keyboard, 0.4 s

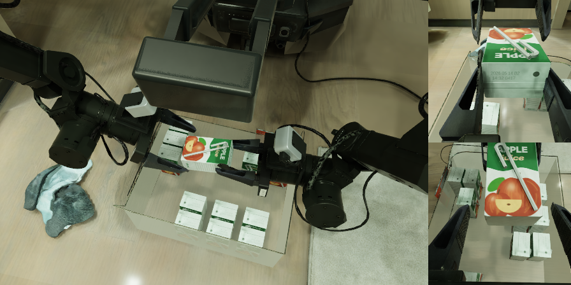R -54 510 297, 89 41 -17, -19 0 -98, 80. L 20 518 281, -98 2 19, 19 -2 98, 50. Camera 768, 0 86 52, 100 0 0

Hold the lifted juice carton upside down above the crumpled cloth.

R> d17 f9 s3 x4 L> x15
